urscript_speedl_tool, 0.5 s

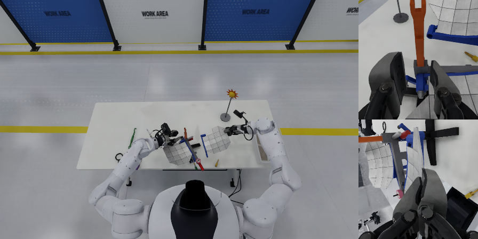R 265 1098 627, -82 54 20, 57 81 14, 2. L -35 1077 589, 87 22 44, 45 1 -89, 29. Camera 1335, -2 84 55, 100 3 0

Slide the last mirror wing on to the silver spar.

speedl(in_tool([0.000, -0.001, 0.001, 0.00, 0.00, 0.00]), a=5) # right
rq_move(255) # right
speedl(in_tool([0.001, 0.003, 0.047, -0.01, 0.01, 0.00]), a=5) # left
rq_move(192) # left
